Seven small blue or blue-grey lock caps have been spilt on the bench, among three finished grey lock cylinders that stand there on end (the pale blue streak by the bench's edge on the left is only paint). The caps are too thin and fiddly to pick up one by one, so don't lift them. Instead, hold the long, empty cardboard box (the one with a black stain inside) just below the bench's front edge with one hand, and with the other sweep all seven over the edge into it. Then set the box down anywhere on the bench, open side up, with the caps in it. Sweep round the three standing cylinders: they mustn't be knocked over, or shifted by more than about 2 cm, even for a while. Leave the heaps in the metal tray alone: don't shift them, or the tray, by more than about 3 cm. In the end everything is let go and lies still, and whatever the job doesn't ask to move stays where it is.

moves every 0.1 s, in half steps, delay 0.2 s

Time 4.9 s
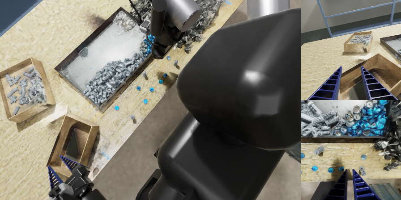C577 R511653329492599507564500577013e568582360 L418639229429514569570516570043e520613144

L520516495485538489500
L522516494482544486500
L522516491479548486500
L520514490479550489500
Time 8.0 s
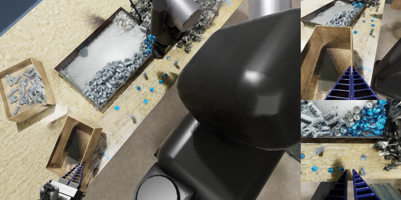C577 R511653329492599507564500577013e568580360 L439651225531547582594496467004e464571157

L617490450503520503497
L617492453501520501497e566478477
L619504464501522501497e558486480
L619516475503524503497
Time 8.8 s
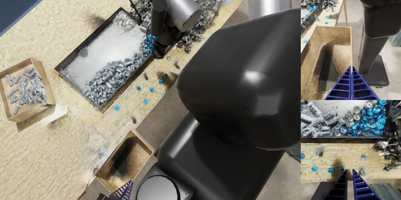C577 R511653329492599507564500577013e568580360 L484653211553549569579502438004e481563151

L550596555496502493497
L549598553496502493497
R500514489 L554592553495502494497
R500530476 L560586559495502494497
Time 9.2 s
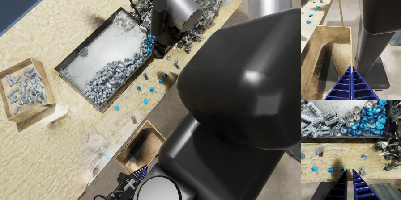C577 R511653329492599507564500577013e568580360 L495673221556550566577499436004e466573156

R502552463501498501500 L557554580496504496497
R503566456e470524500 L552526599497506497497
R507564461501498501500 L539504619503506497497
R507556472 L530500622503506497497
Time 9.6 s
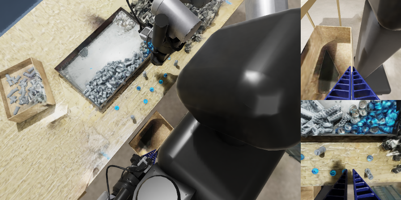C577 R510661324490599508564500577013e565583360 L505688236558551563576495435004e447590170

R505538485 L546498615e478572553
R503526492 L566494608e503598524
R500518500 L584490597
R501516499 L578490602
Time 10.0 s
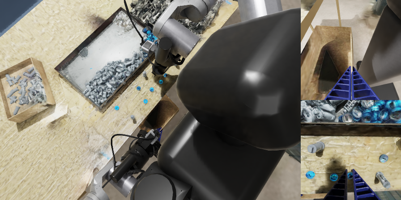C577 R511670320489599509564500577013e561587360 L514690259560551562574495433004e442604181

R500510500 L563490581
R500504497 L548492562
R500502500 L524496532
L507496510
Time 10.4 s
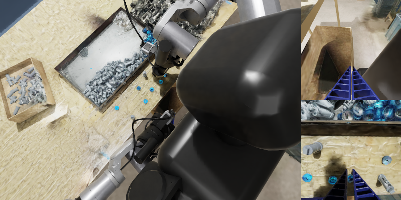C577 R511672320489599509564500577013e560588360 L528689276560550562574494433004e444623189

hold
hold
hold
R500504500
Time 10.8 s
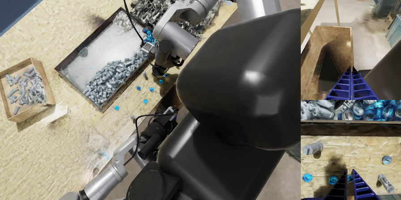C577 R511672320489599509564500577013e560589360 L530689279560550562574495433004e445627192

R500506500
R500504500
R500504500
R500504500
R500504500
R500504500
R500504500
R500504500
R500504500
R501504499
R501504499
R500504500
R500504500
R501504499
R512500489
R525498480
R544498465497498494500
R554498458495500491500 Le492490515
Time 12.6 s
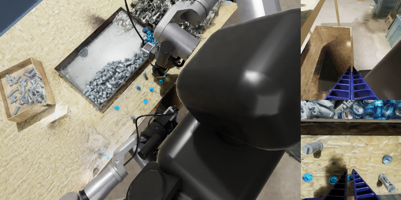C577 R512673318489599509564501577013e560589360 L530689279560550562574495433004e445626192

R556498454492498491500 Le489488518
R556500454492498491500
R517484477497500497500
R479466498
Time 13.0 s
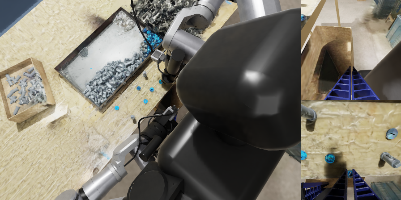C577 R523672310494600504564500577013e560588360 L530689279560550563574495433004e444625194

R434468514507500507500
R409480519509500510500 Le494492514
R416502515508500509500 Le492490515
R433518515505500506500
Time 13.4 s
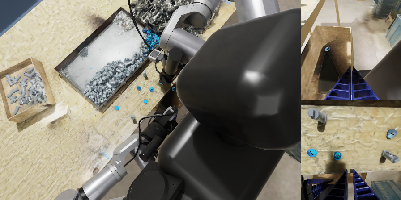C577 R517668309493600506564500577013e557587359 L530689279560550562574495433004e443625194

R469526507
R491526502
R515516489
R525506480
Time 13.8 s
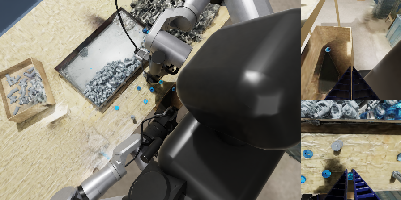C577 R506671312489599509563500577013e550589357 L530689279560550562574495433004e443624196

R540500466496500496500 Le495492513
R550500460493500493500 Le494490514
R553500457492498491500
R551500456492498491500
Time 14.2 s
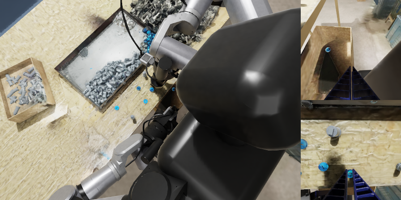C577 R511672307491599507564500577013e550590357 L530689279560550562574495433004e442623197

R532482490497516494500
R513464523501534499500
R500448557506556503500
R504438570506570503500
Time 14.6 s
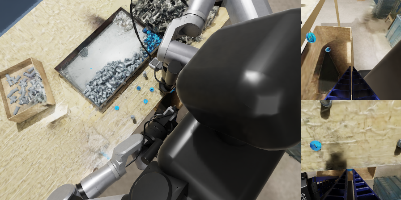C577 R520670302497600504570499571013e551589357 L530689279560550562574495433004e442623198

R502450577507576502500 Le495492513
R501468575507576502500 Le494492514
R505486574506576500500
R507494575504578502500
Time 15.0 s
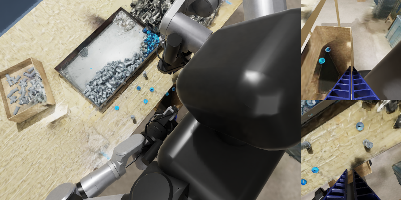C577 R521660316499600509596498528013e564582360 L530689279560550562574495433004e441622199

R511500574504578499500
R510500573506576500500
R508508571506574500500
R508514571504572499500
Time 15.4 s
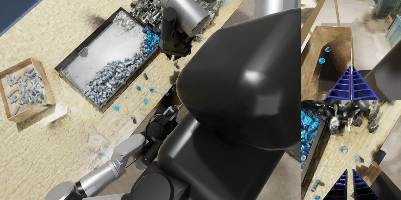C577 R522659331504599511596499471013e575579360 L530689279560550562574495433004e441621200

R507546543501542499500
R504574516500514500500 Le495492513
R506564497 Le495492513
R504536496
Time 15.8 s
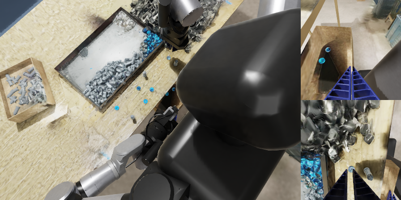C577 R523665343508599511578501437013e579581360 L530689279560550562574495433004e441621200

R499514499
R501506499
hold
hold
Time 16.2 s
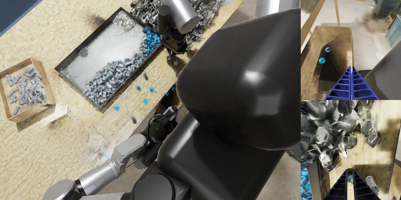C577 R524672342509599511577500437013e578584361 L530689279560550562574495433004e441621201

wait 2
R489500488
R481500477500496500500
R461498452499470501500
R448498431497446503500
R500500500500500500500
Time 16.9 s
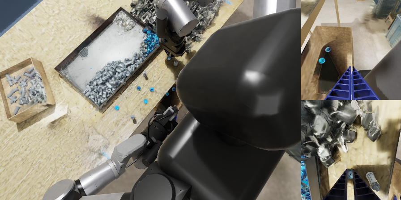C577 R521673339508599511580500440013e575585361 L530689279560550562574495433004e441621201

R500500500500500500500
R520502531501510499500
R513502518
R503500503e503500500
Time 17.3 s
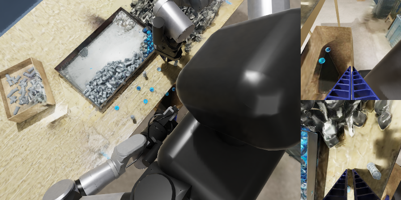C577 R518672335506599511587500451013e570586361 L530689279560550562574495433004e441621201

hold
hold
R488484492500484500500
R477470486497466500500
R460470480494444503500
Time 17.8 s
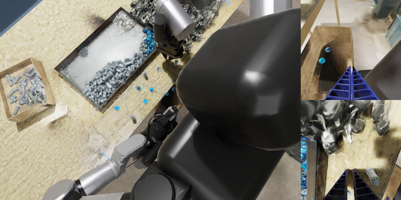C577 R519672336507599511588499452013e571586361 L530689279560550562574495433004e441621201

R453478475494430503500
R457498474494438503500
R464516479494450503500
R481526491499474501500 Le497494511
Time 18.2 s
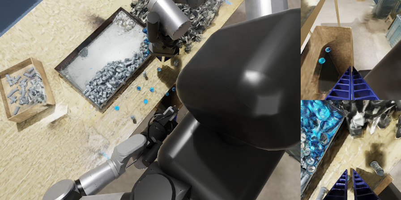C577 R511668331502600509600499492013e566585361 L530689279560550562574495433004e440620201

R494526497 Le497492511
R502514485499498499500
R504506469499496499500
R508500438500472500500
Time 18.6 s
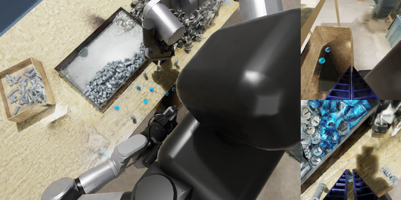C577 R508672329499600508600500509013e562588360 L530689279560550562574495433004e440620203

R514500414499450501500
R524500408497450500500
R531498412499458499500
R538498414499474499500
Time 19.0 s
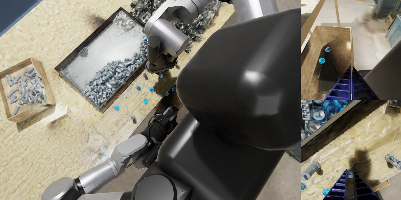C577 R510673316498600506595500530013e556589359 L530689279560550562574495433004e440620203

R542500415500486500500
R509482457501482499500
R475464493501476499500
R424468518501468504500 Le497494511
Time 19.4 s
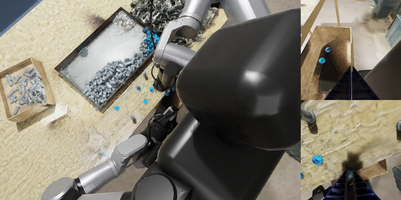C577 R517672299498600504588500547013e547591356 L530689279560550562574495433004e440620203

R400482521501454504500 Le497492511
R406504521503460503500
R423518516503468500500
R463526510501484499500
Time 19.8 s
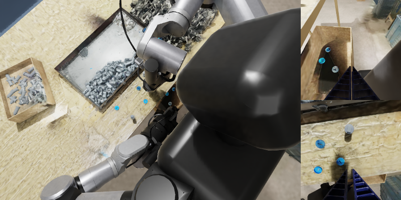C577 R503668301495600504572501570013e541589353 L530689279560550562574495433004e440619204

R488526505
R503516500
R501504499
hold
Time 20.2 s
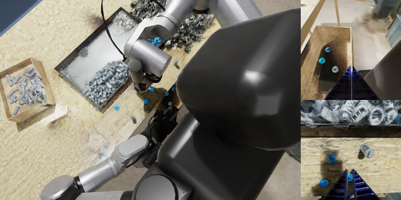C577 R496672303494600505564500577013e537592351 L530689279560550562574495433004e440619204

hold
R508500488
R518500475
R538500462
R553500454
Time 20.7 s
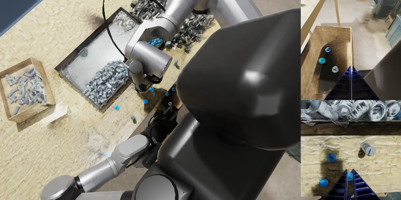C577 R497672302495600505565500576013e537592350 L530689279560550562574495433004e440619204

R562500449499496499500
R562498452
R519482480
R480466508
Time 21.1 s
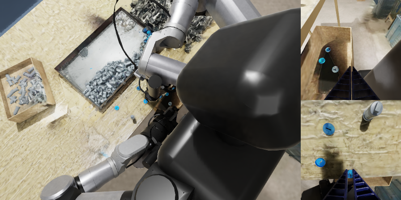C577 R507672292495600504565500576013e535592349 L530689279560550562574495433004e440619204

R432468532 L488500487
R409478543 L476500471
R400494548 L462502456
R402504547 L458500451
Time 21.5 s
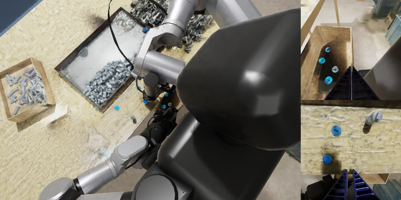C577 R501668294495600504563500578013e534590348 L529689277561550562574495432004e440617201

R416514542501502501500 L456500449
R432518535 L456500449
R465522518 L459502456
R490524507 L463502463
